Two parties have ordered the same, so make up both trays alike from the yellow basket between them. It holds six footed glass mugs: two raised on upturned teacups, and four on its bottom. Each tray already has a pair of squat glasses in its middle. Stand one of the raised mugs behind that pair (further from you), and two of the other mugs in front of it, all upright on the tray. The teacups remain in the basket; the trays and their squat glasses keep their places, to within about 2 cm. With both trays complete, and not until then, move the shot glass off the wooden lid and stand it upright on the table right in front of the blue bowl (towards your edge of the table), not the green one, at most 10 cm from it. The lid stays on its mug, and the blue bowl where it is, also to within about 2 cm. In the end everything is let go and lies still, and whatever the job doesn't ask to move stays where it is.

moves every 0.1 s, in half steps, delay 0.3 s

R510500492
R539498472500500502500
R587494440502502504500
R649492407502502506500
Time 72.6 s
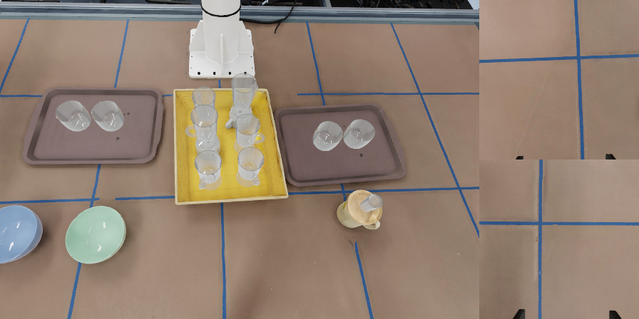C563 R286656337491600498401491495088 L707650362502600500400502500088

R720490379502502508500
R691492399500502506500
R749494394500502506500
R692496425
R760496423498502504500
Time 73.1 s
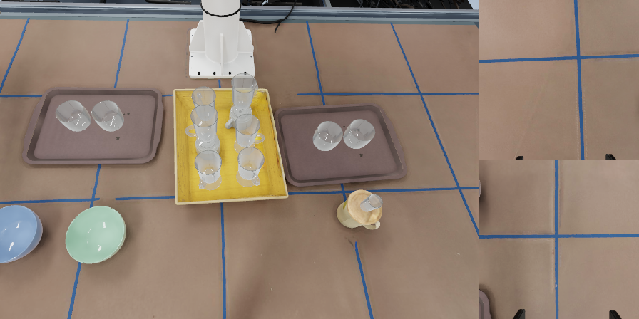C563 R308655324488599499401488496088 L707650362502600500400502500088

R705498444
R785498448498504504500
R726498465
R809498477
R745498488
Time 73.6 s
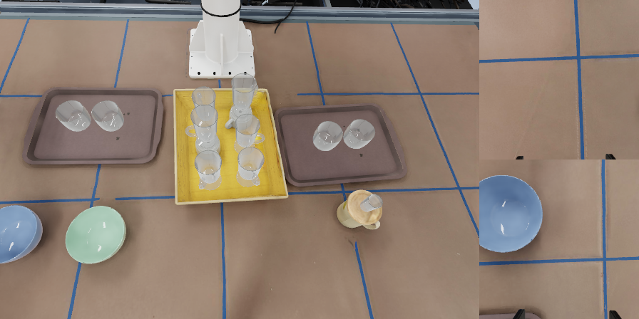C563 R338655314486599499401486497088 L707650362502600500400502500088

R824496510498504498500
R754496514
R828490546496506494500
R754492542496504494500
R819484578496506492500
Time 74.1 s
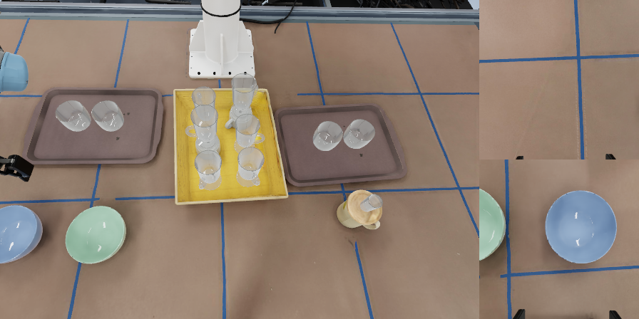C563 R384655311486599499401486500088 L707650362502600500400502500088

R745484566498504494500
R799474605498506490500
R728478585500504492500
R770466621500506490500
R703472598500504492500
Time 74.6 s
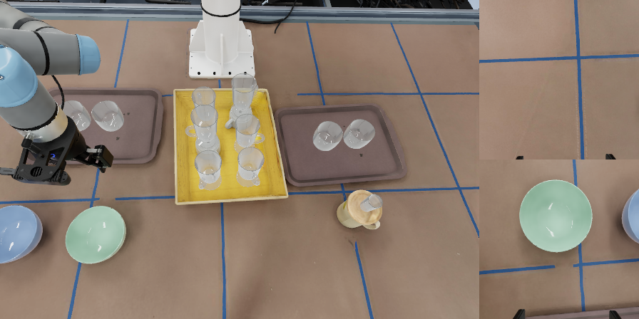C563 R422653319489599498401489502088 L707650362502600500400502500088

R736460630501506488500
R675466601500506490500
R696456624503506488500
R694450634503508488500
R684448635505508488500
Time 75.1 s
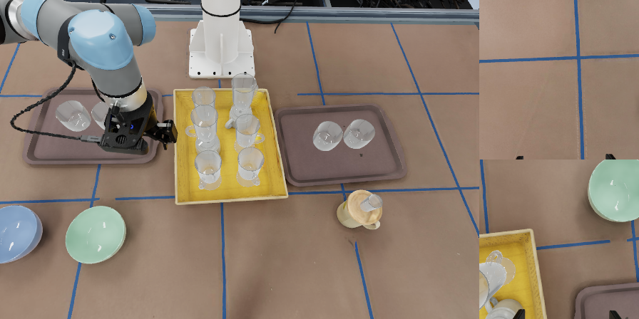C563 R457649336493600498400493505088 L707650362502600500400502500088

R649456613502506490500
R602468581502504492500
R560480549
R533488526
R515492513
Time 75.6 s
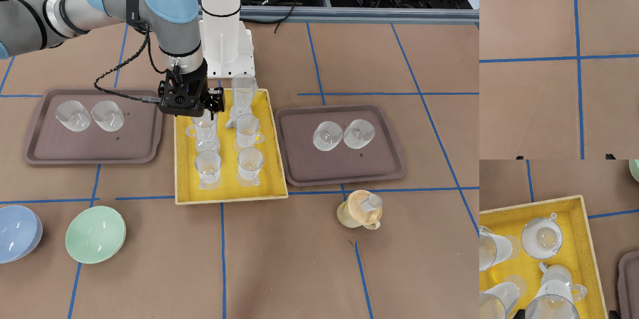C563 R483643353499600500400499509088 L707650362502600500400502500088

R508494506
R504496504
R504498502
hold
hold
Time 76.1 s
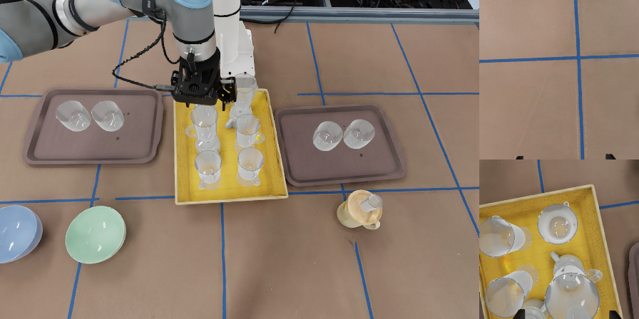C563 R487641357500600500400500509088 L707650362502600500400502500088

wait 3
R498500500500516500500
R498500500500534500500
R498500500500550502500
R498500500500560500500
R498500500500566502500
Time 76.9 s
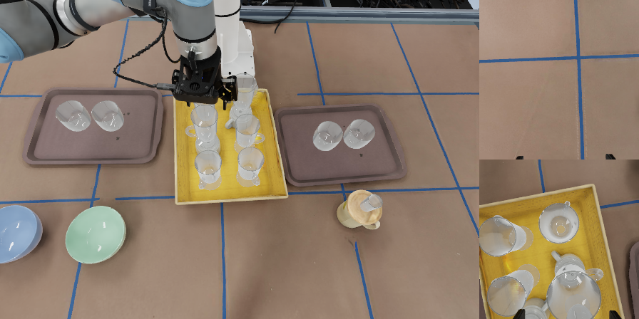C563 R487641357500600500401500512088 L707650362502600500400502500088

R500500500500568500500
R500500500500568500500
R500500500500570500500
R500500500500570500500
R500500502500570500500
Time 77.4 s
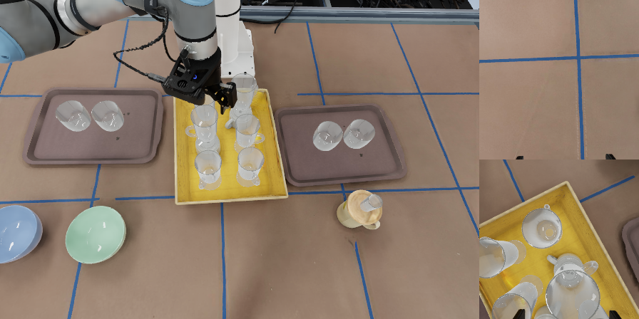C563 R487641357500600500412500547088 L707650362502600500400502500088

R500500502500552500500
R500498502500536500500
R500498500500520500500
R500498500500510500500
hold
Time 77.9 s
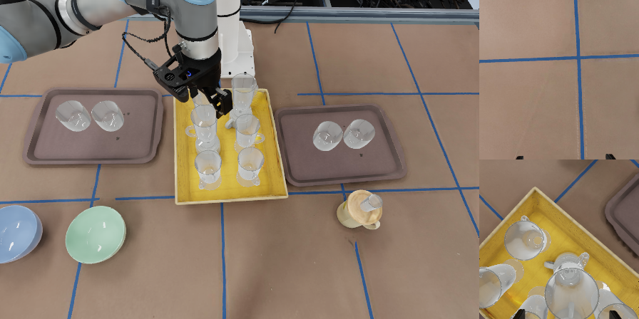C563 R487641357500600500429500570088 L707650362502600500400502500088

hold
hold
hold
R494510500
R490520502
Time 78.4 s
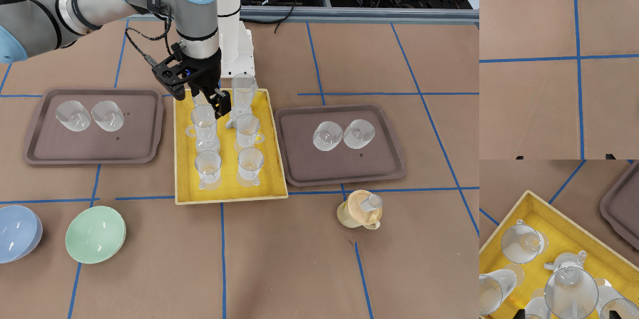C563 R487641357500600500432500574088 L707650362502600500400502500088

R486528501
R482538501
R486542501
R490544502
R492546500
R494548500
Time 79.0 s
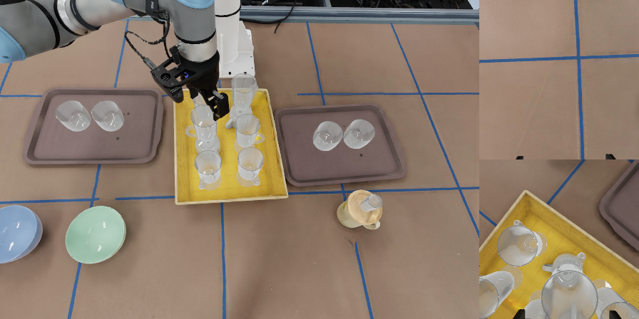C563 R485645357500600500432500574088 L707650362502600500400502500088

R496548500
R496548500
R498550500
R498550500
R498544500
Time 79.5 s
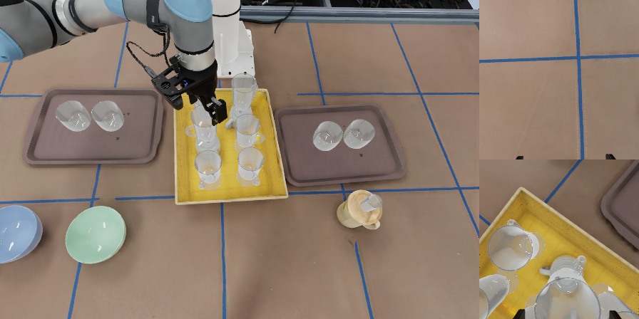C563 R485651357500600500432500574088 L707650362502600500400502500088

R498540500
R498532500
R498526500
R496518500
R496514500
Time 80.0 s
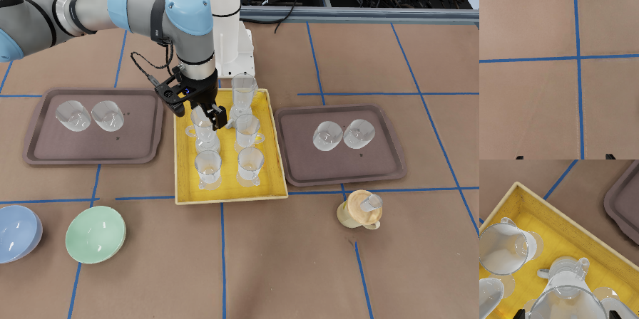C563 R485656357500600500432500574088 L707650362502600500400502500088

R496510500500500500460
R498508500500500500460
R498506500500500500460
R498504500
R498492500502500502460
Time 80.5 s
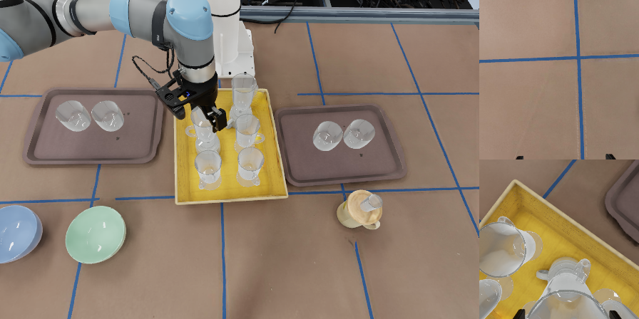C563 R485658357500600500432500574088 L707650362502600500400502500088

R498480500502500502460
R498452500502500502460
R498426500
R488398497
R476382497
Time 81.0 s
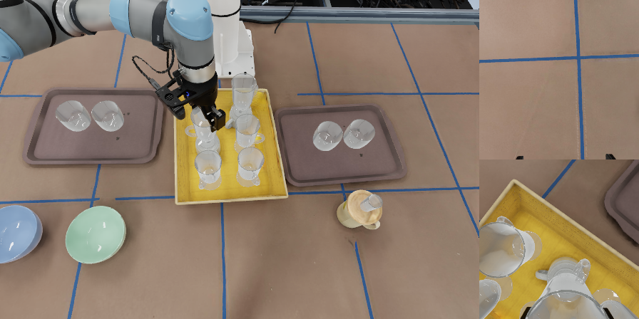C563 R484658357499600501432499574074 L707650362502600500400502500088

R450386496
R426392496
R436420497
R450448498
R468470496
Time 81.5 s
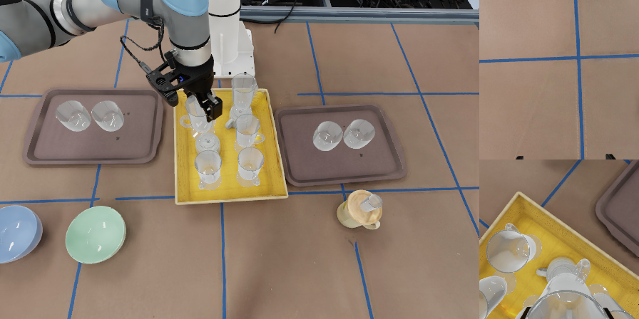C563 R481643357499600501432499574074 L707650362502600500400502500088

R484484497
R492490498
R496494498
R498496498
hold
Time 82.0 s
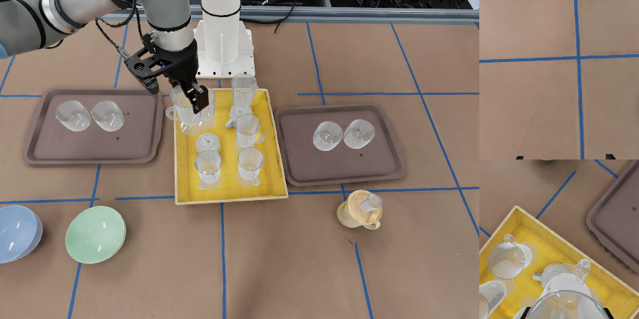C563 R475637357499600501432499574074 L707650362502600500400502500088

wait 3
R490508496
R461528486
R417556474
R362586461
R308610455
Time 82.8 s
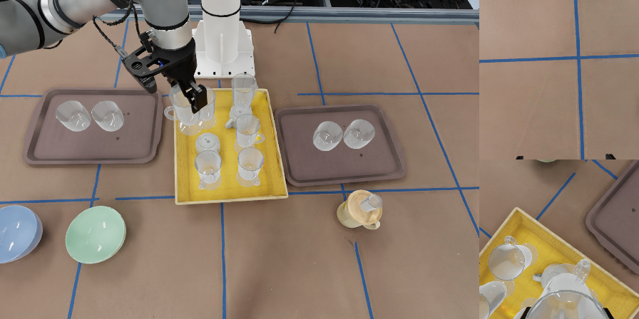C563 R474637356499600501432499574074 L707650362502600500400502500088

R256624456
R299596468
R271594479
R252586492
R300566498
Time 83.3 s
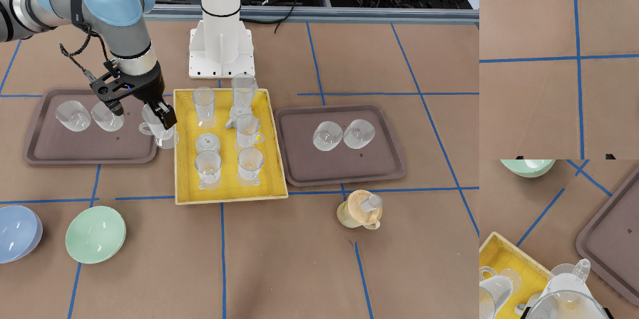C563 R446653350499600501432499574074 L707650362502600500400502500088

R279562511
R277552523
R274544535
R294534540
R338522536
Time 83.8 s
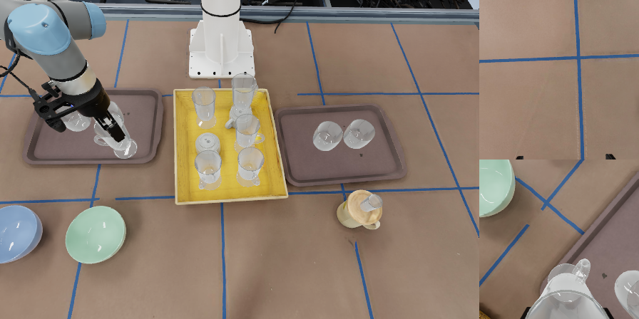C563 R416663349499600501432499574074 L707650362502600500400502500088

R393512527
R439506517
R470504509
R486502505
R494500502
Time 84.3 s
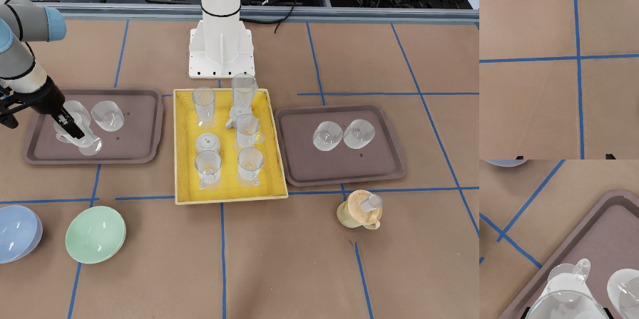C563 R390667354499600501432499574074 L707650362502600500400502500088

hold
hold
hold
hold
hold
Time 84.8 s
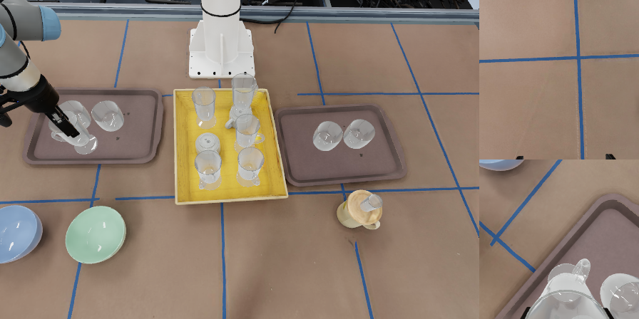C563 R388667355500600500432499574074 L707650362502600500400502500088

L496500496
L483500485500498498500
L459500470502496496500
L430498451502494494500
L395498431504492492500
L360498415504490490500
L324500405505486488500
L289504400503484488500
L254508402503482486500
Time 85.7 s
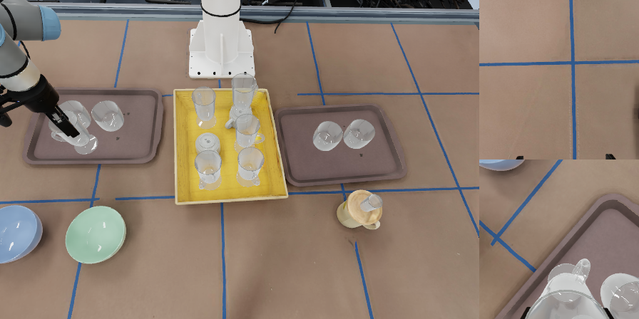C563 R388667354500600500432499574074 L698651356505600501400505497088

L301506426500486490500
L275508435500486490500
L248510446498484490500
L294508460498488492500
L257510470496484494500
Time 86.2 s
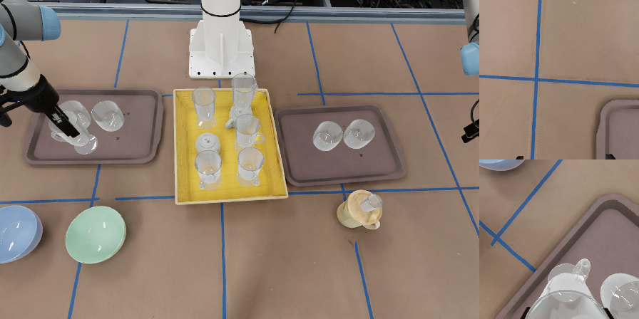C563 R388667354500600500432499574074 L668651342511599504401511489088

L224510485494482494500
L274506493496486496500
L239506509494484498500
L212502530494482500500
L266500529494484500500
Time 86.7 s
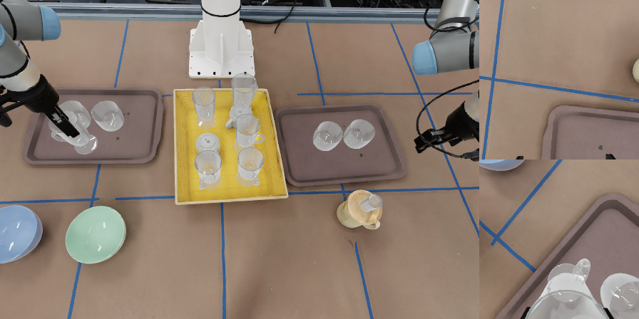C563 R388667354500600500432499574074 L631653337515599503403515481088

L237496549494482502500
L220490572492480504500
L275492563494484504500
L254484584494482506500
L245478604494480508500
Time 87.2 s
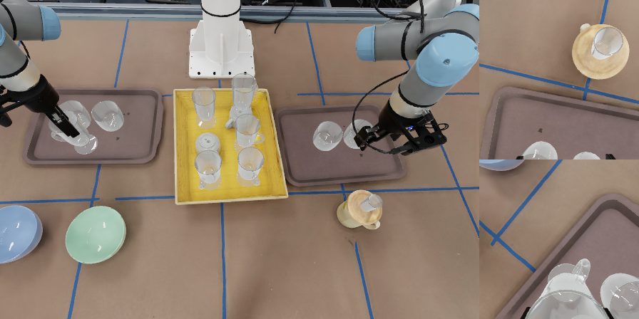C563 R388667354500600500432499574074 L589653342515599502406515470088

L298480586496484508500
L287472604496480510500
L286464618495478512500
L279456633497476514500
L326464610498482510500
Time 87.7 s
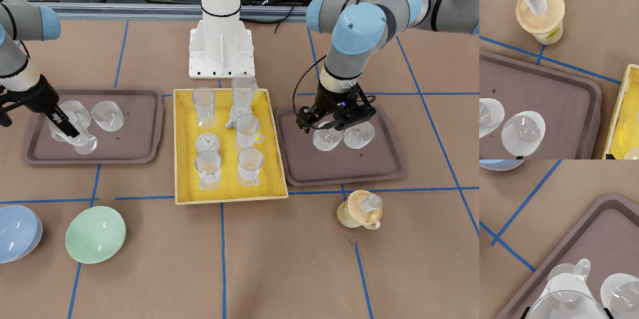C563 R388667354500600500432499574074 L558651354512599500408511462088

L336460612499482512500
L350458611499482512500
L358454611499482512500
L373454606499482512500
L395460591502484510500
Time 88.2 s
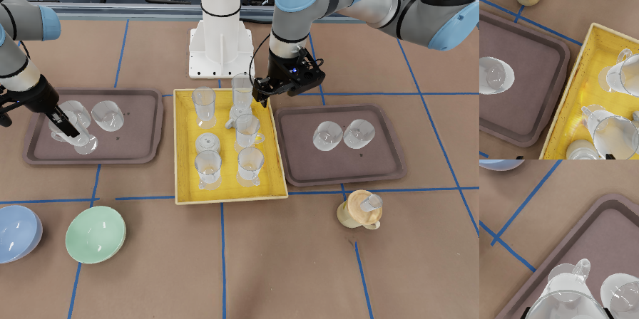C563 R388667354500600500432499574074 L527645373505600500413504452088

L423468568502488508500
L450478544502492506500
L471486527
L485492513
L492496508
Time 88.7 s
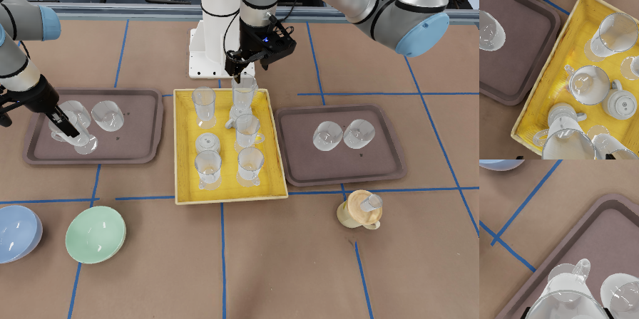C563 R388667354500600500432499574074 L513640384501600500416501445088

L496498504
L498498502
hold
hold
hold
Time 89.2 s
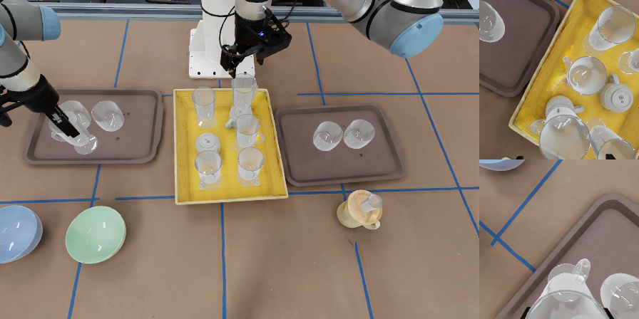C563 R388667354500600500432499574074 L511639386500600501417500445088

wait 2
L500500500500486500500
L500500500500470498500
L500500500500456498500
L500500500500448498500
L500502500500442500500
L500502500500440500500
L500504500500438500500
L500502500500438500500
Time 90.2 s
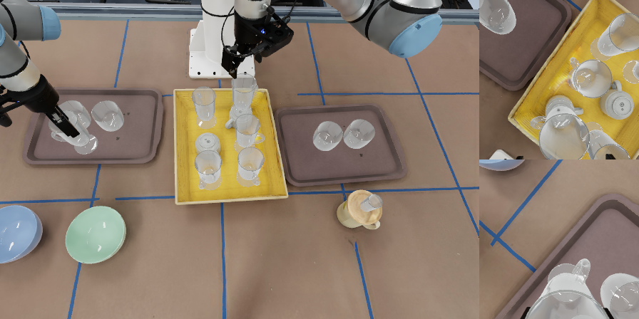C563 R388667354500600500432499574074 L511639386500600500428500430088

L500502500500438500500
L502502500500438500500
L502502500500438500500
L502502500500438500500
L502502500500438498500
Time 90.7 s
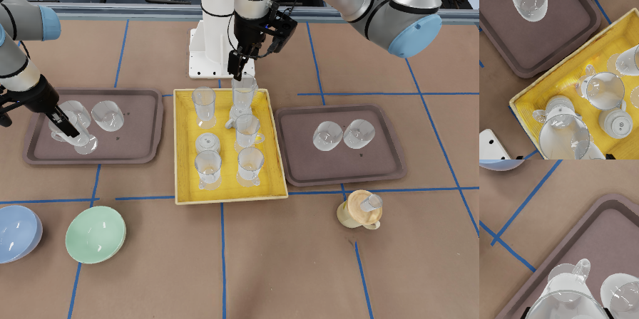C563 R388667354500600500432499574074 L511639386500600500454500411088

L502502500500438498500
L500502500500452498500
L500502500500468500500
L500502498500482500500
L500504498500490500500
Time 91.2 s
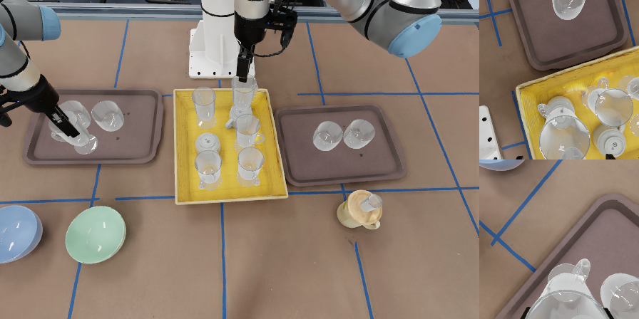C563 R388667354500600500432499574074 L511639386500600500485500401088

hold
hold
hold
hold
hold
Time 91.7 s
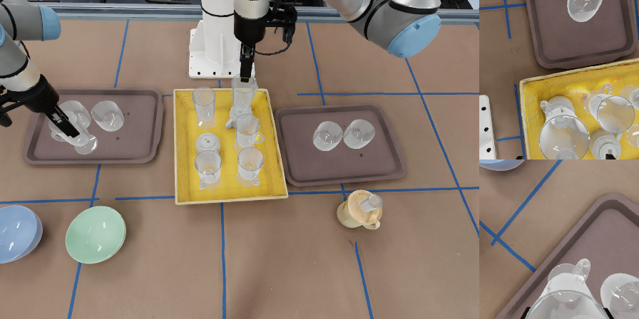C563 R388667354500600500432499574074 L511639386500600500493500400088

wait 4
R500504502 L500508500
R502508506 L500518498
R502510508 L498528498
R502512508 L498534498
R502512508 L496538498
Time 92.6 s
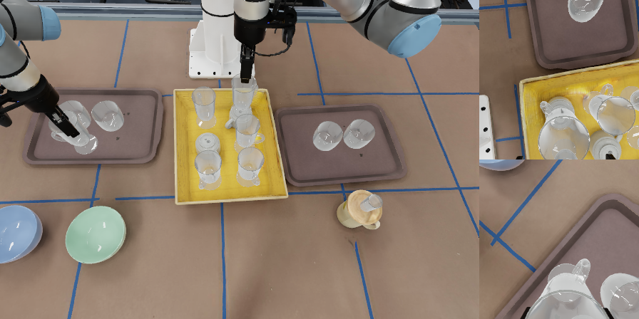C563 R388667355500600501432499574074 L511640386500600500493500400088

R500512510 L496540498
R500514510 L496542498
R500514510 L498542500
R502514510 L498542502
R502514508 L498542502
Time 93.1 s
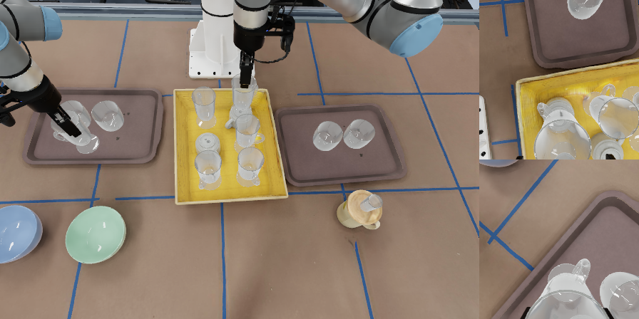C563 R389669356500600501432499574074 L511645385500600500493500400088

R502514508 L498542502
R500514508 L498542502
R500516506 L498542502
R500516506 L500542502
R500518504 L500538502
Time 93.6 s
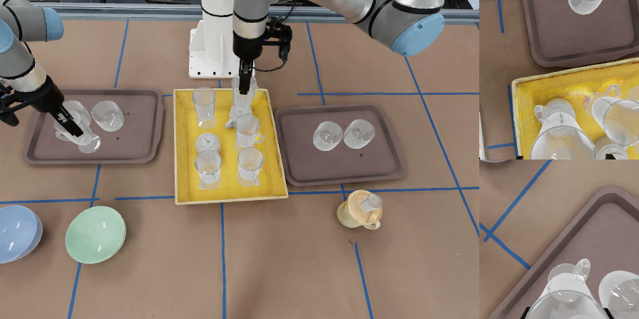C563 R389671358500600501432499574074 L511652385500600500493500400088

R500520504 L500534502
R500518502 L498528502
R500516500 L498522502
R500512500498500500514 L498516504
R500510500498500500514 L498510504
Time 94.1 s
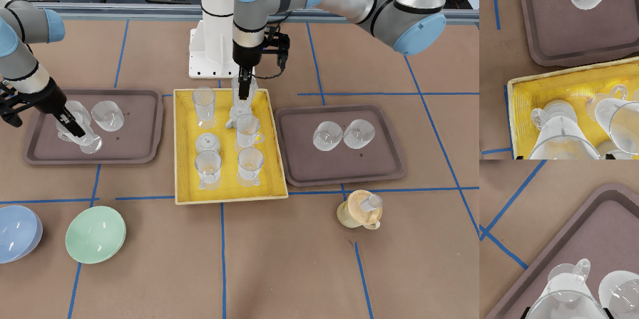C563 R389674358500600501432499574074 L511657385500600500493500400088

R500506500500500500514 L500506504500500500460
R500504500500500500514 L500504502500500500460
R500502500500500500512 L500502502500500500460
hold
R502482500 L498482502500500500460
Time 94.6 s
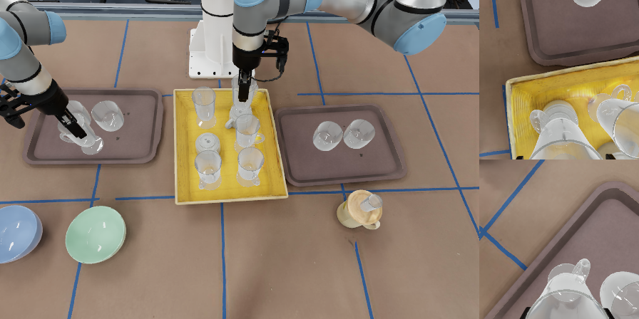C563 R389675358500600500432500574088 L511658385500600500493500400088

R500464500 L498464502500500500460
R504426500 L502428502500500500460
R508394500500498498500 L502392502500502500460
R544376510500488498500 L534372510500504500490
R575370520500480498500 L565362521500508500490
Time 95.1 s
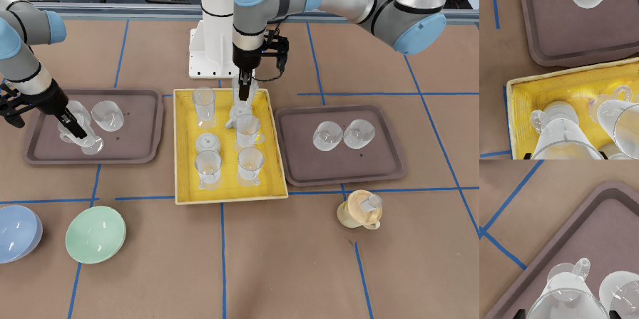C563 R389673358499600500432499573088 L511657386500600500493500400073

R571398519500480500500 L563392519500508502490
R553430515500486500500 L549424516500506502490
R532458510500492500500 L532456510
R516478505 L518476505
R508488504 L508486500
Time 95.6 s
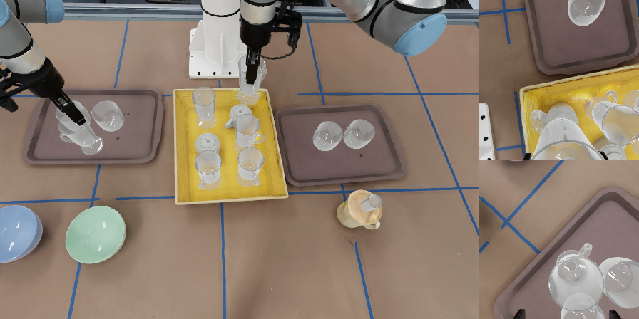C563 R396657360500600500427500569088 L517640388500600500490500400073

R504494502 L504492500
R502496502 L502494498
hold
hold
hold
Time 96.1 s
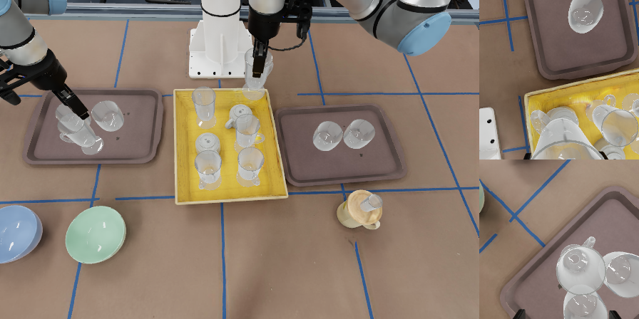C563 R398654361500600500426500567088 L519637388500600500489500401073

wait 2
L508506490
L534518466500504498490
L576534428500510496490
L630550388500514494490
L687560353502520494490
L662550378502516496490
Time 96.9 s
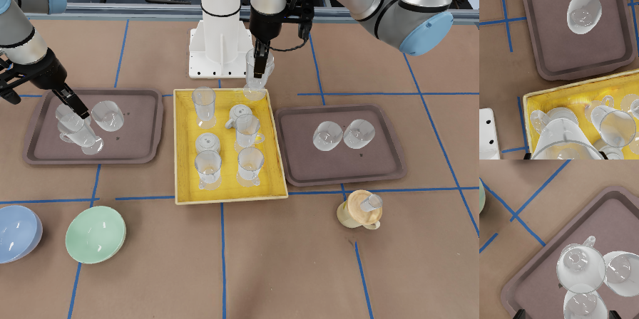C563 R398654361500600500426500567088 L522637386500600500489500401073

L701548364502518496490
L735544359502520498490
L696534389500516500490
L730530387500516502490
L745524398500516504490
